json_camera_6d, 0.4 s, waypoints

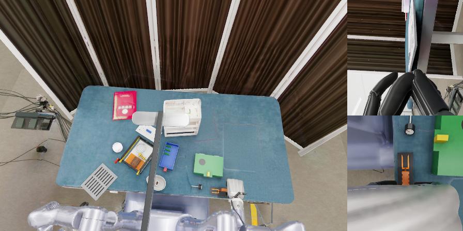R 287 397 1162, -31 40 86, 10 -89 45, 29, tips -14 97 114, -32 118 142, -31 74 86, -43 74 67, -58 71 57. L -486 488 1208, -4 -88 47, 3 46 89, 23, tips 19 97 115, 44 113 140, 34 77 77, 47 83 63, 62 81 51. Camera 1320, 1 -45 -89
{"right": {"position": [0.287, 0.397, 1.162], "rotation": [-0.946, -0.225, -0.233, 0.100, -0.887, 0.451], "gripper": 0.029, "thumb": [-0.014, 0.097, 0.114], "index": [-0.032, 0.118, 0.142], "middle": [-0.031, 0.074, 0.086], "ring": [-0.043, 0.074, 0.067], "little": [-0.058, 0.071, 0.057]}, "left": {"position": [-0.486, 0.488, 1.208], "rotation": [0.999, -0.053, -0.007, 0.030, 0.464, 0.885], "gripper": 0.023, "thumb": [0.019, 0.097, 0.115], "index": [0.044, 0.113, 0.140], "middle": [0.034, 0.077, 0.077], "ring": [0.047, 0.083, 0.063], "little": [0.062, 0.081, 0.051]}}

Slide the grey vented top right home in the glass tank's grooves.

{"right": {"position": [0.287, 0.397, 1.162], "rotation": [-0.946, -0.224, -0.233, 0.099, -0.887, 0.451], "gripper": 0.034, "thumb": [-0.013, 0.097, 0.113], "index": [-0.032, 0.117, 0.142], "middle": [-0.031, 0.074, 0.086], "ring": [-0.043, 0.074, 0.067], "little": [-0.058, 0.071, 0.057]}, "left": {"position": [-0.487, 0.477, 1.226], "rotation": [0.994, 0.095, -0.062, 0.012, 0.458, 0.889], "gripper": 0.028, "thumb": [0.019, 0.097, 0.114], "index": [0.044, 0.113, 0.140], "middle": [0.034, 0.077, 0.077], "ring": [0.047, 0.083, 0.063], "little": [0.062, 0.081, 0.051]}}
